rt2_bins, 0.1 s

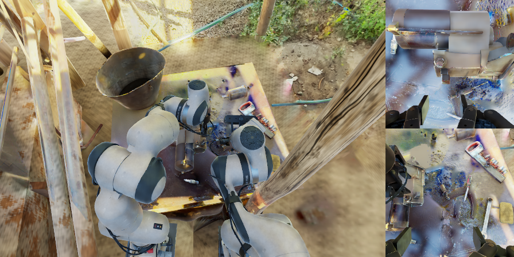R 347 -154 386, 46 0 -89, 0 -100 1, 89. L 486 -28 241, 0 -11 -99, 100 8 -1, 49. Camera -152 -7 1273, 53 3 -84, 5 -100 -1

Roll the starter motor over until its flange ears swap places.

1 128 128 128 128 128 128 0 128 128 128 128 128 128 116
